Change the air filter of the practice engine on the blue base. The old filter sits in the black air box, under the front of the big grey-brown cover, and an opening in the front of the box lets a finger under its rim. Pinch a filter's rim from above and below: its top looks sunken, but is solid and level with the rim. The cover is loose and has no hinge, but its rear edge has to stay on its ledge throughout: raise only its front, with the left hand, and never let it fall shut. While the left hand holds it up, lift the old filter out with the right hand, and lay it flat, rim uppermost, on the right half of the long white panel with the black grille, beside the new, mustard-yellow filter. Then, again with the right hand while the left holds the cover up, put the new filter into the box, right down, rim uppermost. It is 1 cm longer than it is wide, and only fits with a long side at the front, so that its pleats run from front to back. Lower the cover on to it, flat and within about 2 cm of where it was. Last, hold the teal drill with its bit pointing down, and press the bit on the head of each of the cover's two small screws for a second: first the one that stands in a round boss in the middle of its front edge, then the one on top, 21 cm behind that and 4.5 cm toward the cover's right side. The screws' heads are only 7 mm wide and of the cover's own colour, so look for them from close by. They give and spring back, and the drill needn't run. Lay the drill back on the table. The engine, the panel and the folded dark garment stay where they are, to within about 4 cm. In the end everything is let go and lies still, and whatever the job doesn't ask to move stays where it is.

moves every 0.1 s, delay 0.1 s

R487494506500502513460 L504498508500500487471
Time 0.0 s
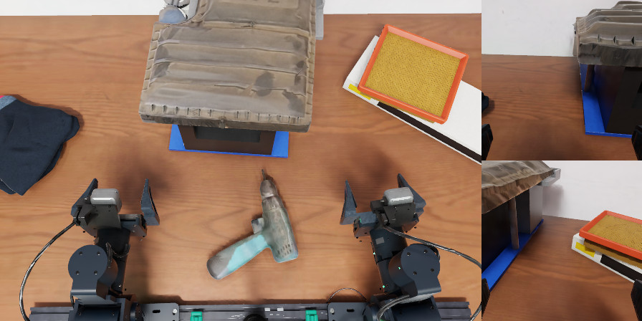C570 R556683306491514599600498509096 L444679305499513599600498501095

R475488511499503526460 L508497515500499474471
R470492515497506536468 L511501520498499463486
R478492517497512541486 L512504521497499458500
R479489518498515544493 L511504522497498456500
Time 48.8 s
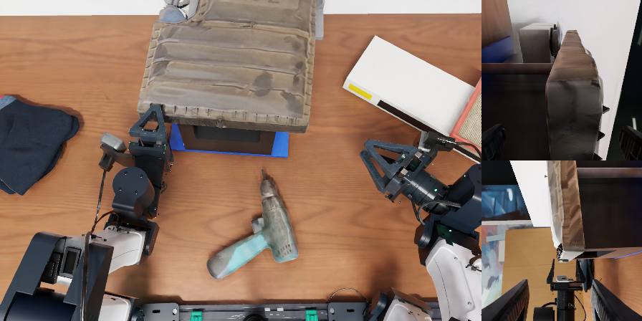C570 R553667317424509565502599488042 L457680338509506599504400506078

L498490485501499501500
L499491465498501505500
L508493457492508516500
L516498461487513526500
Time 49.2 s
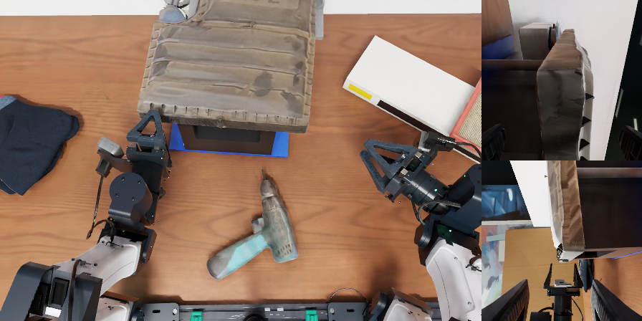C570 R553667317424509565502599488042 L457679331510513599507401512078

L524496467487519532500
L529489472490524533500
L531483476493527533500
L531487476493529534500
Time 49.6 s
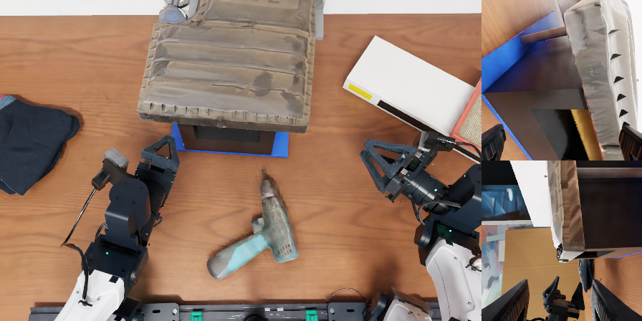C570 R553667317424509565502599488042 L464682319521541589542414530078

L530493475493531534500
L529495475493532533500
L529497475494534532500
L529499476494535531500
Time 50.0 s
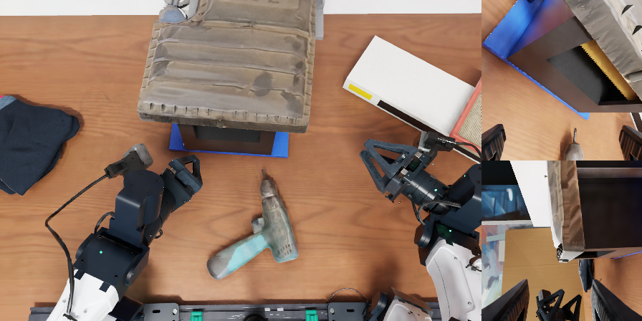C570 R553667317424509565502599488042 L473682310529563572576439522078

L528503476493536530500
L527505476493536529500
L527507477493537527500
L527509476493538526500
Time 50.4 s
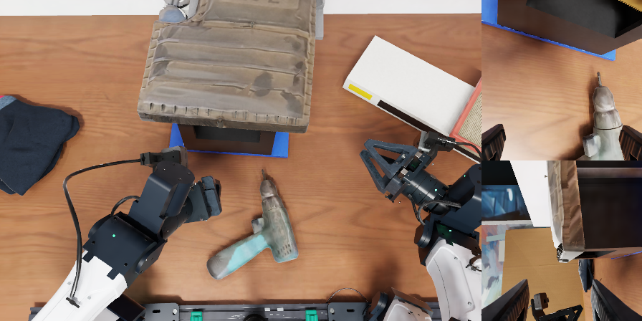C570 R553667317424509565502599488042 L482686301530581551595468496078

L527511476493539525500
L527512476492539524500
L526513476492539522500
L526515476491540521500
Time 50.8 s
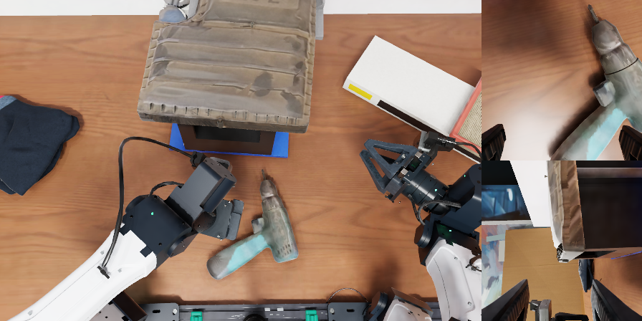C570 R553667317424509565502599488042 L491691292521593529592491461078

L526516475490540520500
L527518475489541520500
L527520474488541518500
L526521474487541518500
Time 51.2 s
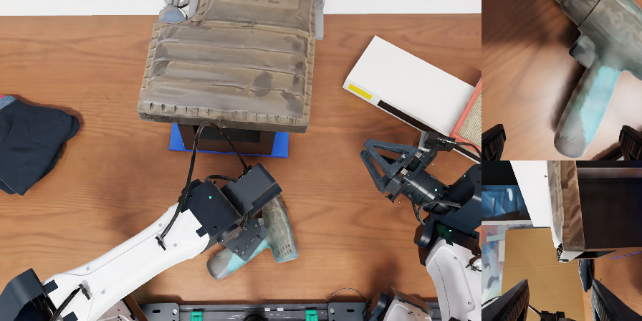C570 R553667317424509565502599488042 L500698284506599509569502428078

L518513483491529511500
L510506491495517505500
L503500496498508501500
L502499497499505500500
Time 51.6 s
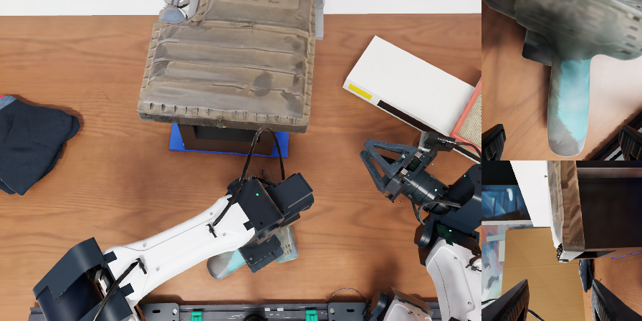C570 R553667317424509565502599488042 L504701280498600502551503414078

L501500496498503500500
L501500496498503500500
L501500497
L501500498
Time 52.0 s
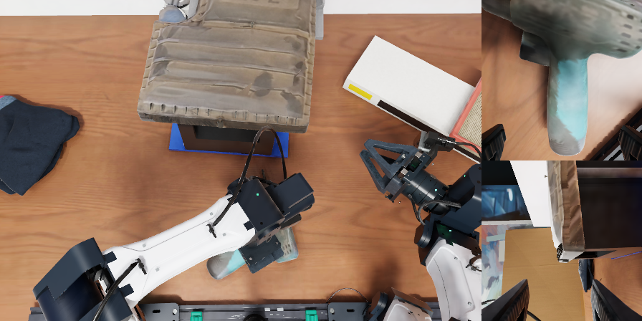C570 R553667317424509565502599488042 L504701279499600501549502413078

hold
hold
hold
hold
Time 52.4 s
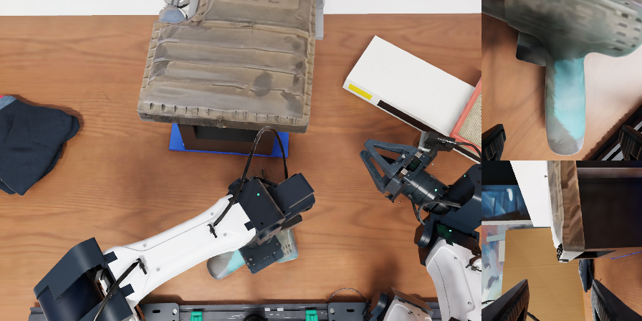C570 R553667317424509565502599488042 L505701279499600500548501413078

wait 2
L500515500
L501530500
L497535498
L491539494498500504500
L492535495499500503500
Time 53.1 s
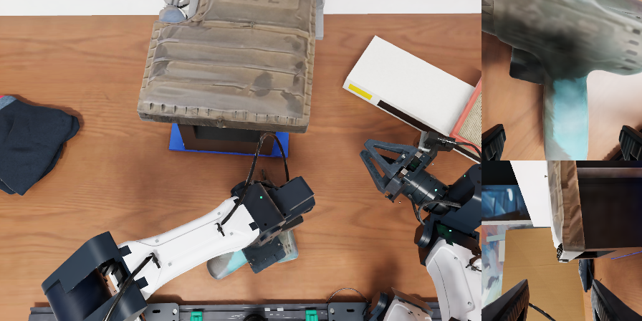C570 R553667317424509565502599488042 L506709280500600501548501412078

L492532495499499503500
L491523495498499503500
L491520495499499503500
L493519496
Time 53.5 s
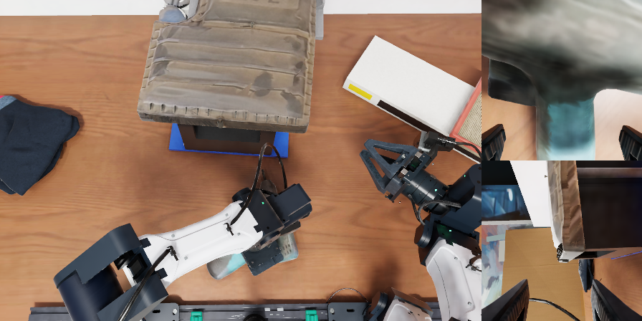C570 R553667317424509565502599488042 L506716279500600501548501412078

L492520496
L491518496499499503500
L491516496
L492515496
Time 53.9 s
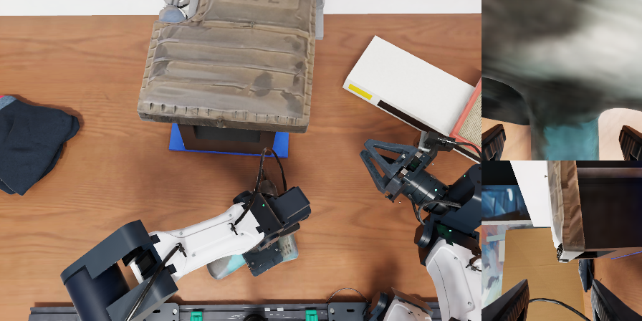C570 R553667317424509565502599488042 L506720279499600501548501412078

L492516496
L491515496
L491512496
L491509496
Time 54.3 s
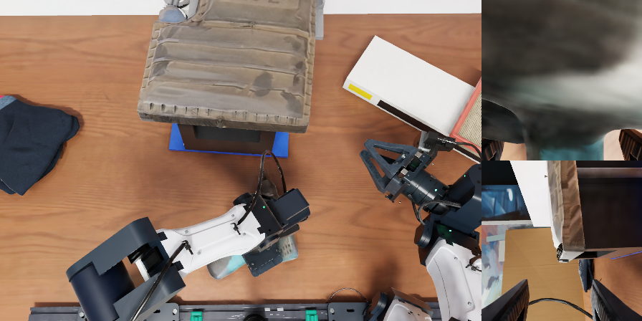C570 R553667317424509565502599488042 L506722279499600501548501412078

L492508497
L492507497
L492507497
L492507497
L493506497
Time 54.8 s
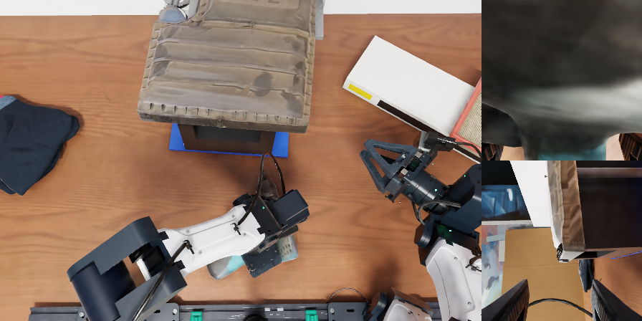C570 R553667317424509565502599488042 L505723279498600500548501412078

L496503499
L496503499
L496503499
L496503499
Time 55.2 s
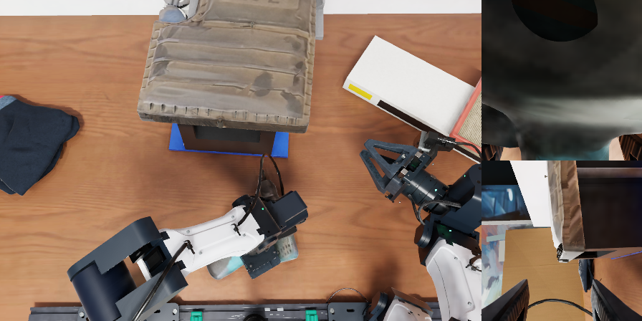C570 R553667317424509565502599488042 L505724279498600500548501412078

L496503499
L496503499
L496503499
L496503499
L496503499
L496503499
L496503499500500501460
L496503499500500501460
L495503498499500501460
L495503498499500501460
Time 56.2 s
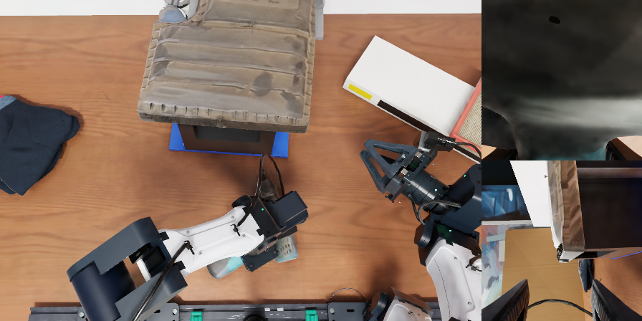C570 R553667317424509565502599488042 L506724279499600501548501412045

L495503498499500501460
L495503499499500502460
L494484494500499501490
L494466489
L497447491503491495490
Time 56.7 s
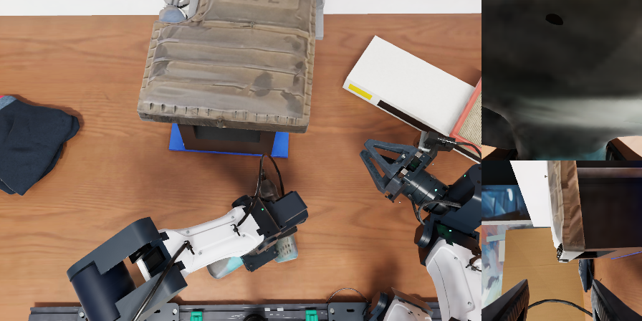C570 R553667317424509565502599488042 L503723277494600499548501412045

L507432499508483485490
L519424512514475475490
L519423516515471473490
L514425516513469474490
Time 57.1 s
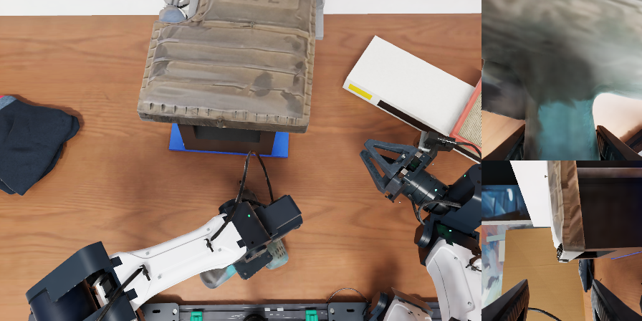C570 R553667317424509565502599488042 L501708274504600503563500423045

L513425519513467473490
L515421523514467470490
L515416526514467468490
L514413529514467467490
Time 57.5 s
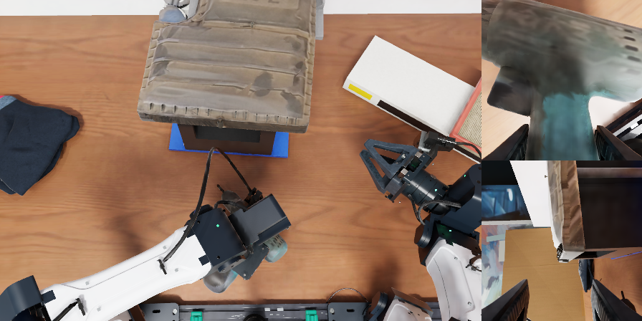C570 R553667317424509565502599488042 L501695276518598512583492444045

L514409532514467466490
L513406533514467464490
L512403533514468463490
L510402534514469461490
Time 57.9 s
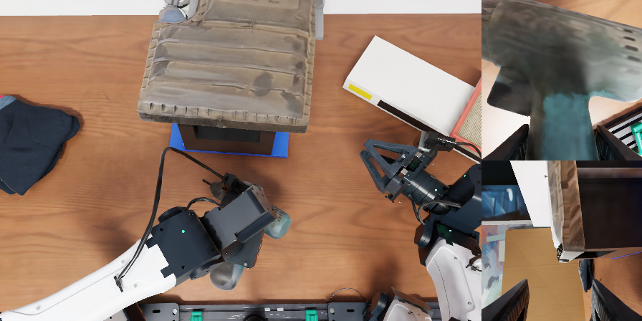C570 R553667317424509565502599488042 L502682281532592524593475472045

L509400535514469460490
L507398535514470459490
L505397534514471458490
L503396534514472457490
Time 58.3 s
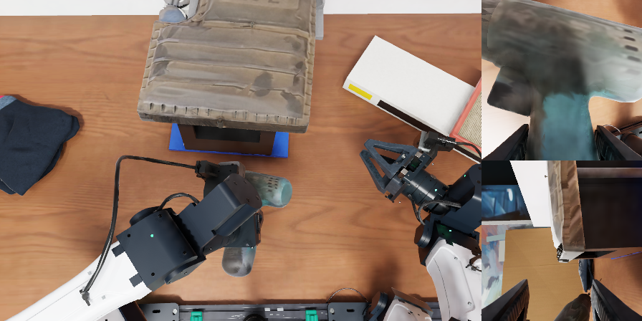C570 R553667317424509565502599488042 L504669288545581538588452498045

L500395534514473457490
R477505496501497502500 L497394533514474456490
R453510492502495503500 L495393532514475455490
R435522486496493506500 L493393530514477453490
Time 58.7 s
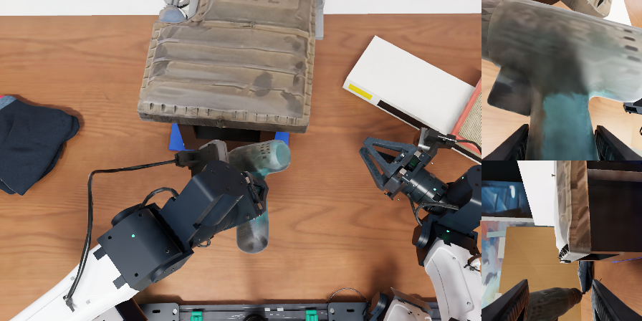C570 R546665315421505562505600498042 L505658298554566552568429518045

R434528486492494508500 L491396528514478453490
R438527489493497507500 L489402525513481453490
R440530492492499507500 L487412522512483455490
R464527497490503504500 L486422520510485456490
